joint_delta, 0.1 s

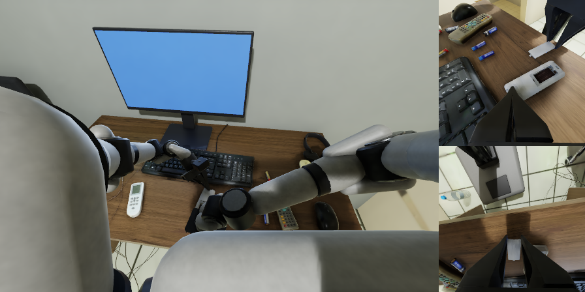R joints -50 15 -102 -113 -45 31 -72, 242 97 28, 0 0 -100, 30 96 0, 25. L joints -46 22 -72 -35 23 -59 -85, 403 107 31, -56 -56 -61, -69 72 -3, 0. Torso joints 608. Base. Camera 63 61 597, 70 1 -72, 0 -100 -1

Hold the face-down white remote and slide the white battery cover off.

R507500497511498499505494 L500503486496498513501500 B500500500
